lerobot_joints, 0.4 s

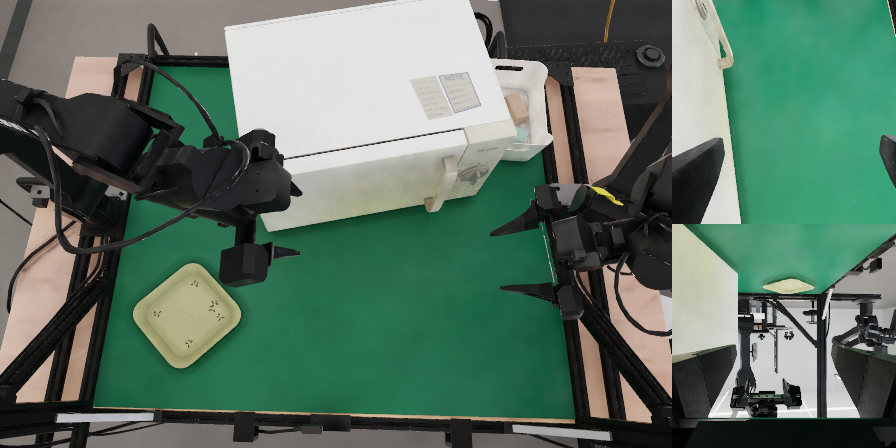R joints 64 42 31 -30 51 34, -127 -247 206, -8 91 -41, -100 -9 0, 79. L joints -21 93 100 -58 -15 -17, -110 57 306, 1 -67 -74, -100 -1 0, 79. Camera -314 -8 886, 33 1 -94, 2 -100 -1
{"right_j1.pos": 64.2, "right_j2.pos": 42.0, "right_j3.pos": 31.3, "right_j4.pos": -29.9, "right_j5.pos": 50.8, "right_j6.pos": 33.8, "right_grip.pos": 99, "left_j1.pos": -21.0, "left_j2.pos": 93.3, "left_j3.pos": 100.4, "left_j4.pos": -58.0, "left_j5.pos": -14.5, "left_j6.pos": -16.8, "left_grip.pos": 99}

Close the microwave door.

{"done": true}
